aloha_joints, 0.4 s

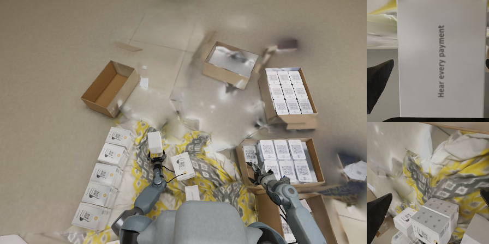R joints -115 33 59 124 152 -10 40, 343 -316 318, 53 34 -78, -75 -23 -62, 101. L joints 63 -67 6 -61 144 23 30, 519 296 77, 92 20 -34, -22 98 0, 101. Camera 76 53 1488, 44 3 -90, 5 -100 -1
[1.095, -1.171, 0.103, -1.070, 2.521, 0.408, 0.524, 0.99, -2.011, 0.577, 1.024, 2.162, 2.654, -0.171, 0.701, 1.00]

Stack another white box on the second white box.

[1.079, -1.181, 0.100, -1.052, 2.519, 0.406, 0.525, 0.82, -2.011, 0.577, 1.024, 2.162, 2.654, -0.171, 0.701, 1.00]
